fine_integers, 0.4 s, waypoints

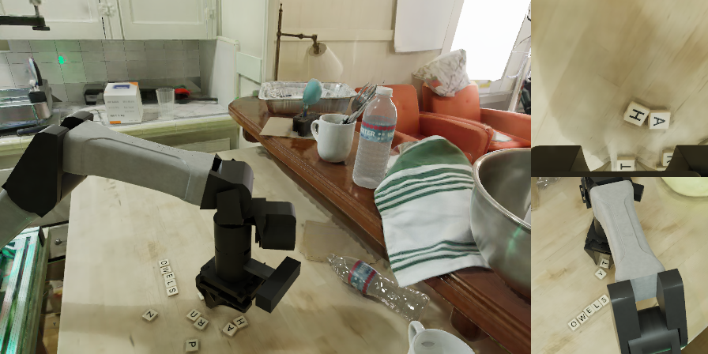R 401 -173 12, 0 0 -100, -85 -53 0, 28. Camera 282 -590 482, 40 79 -46, 90 -44 4
40062,-17342,1208,-27448,15184,-12,2754

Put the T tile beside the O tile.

39968,-17542,1109,-27435,15232,13,2862
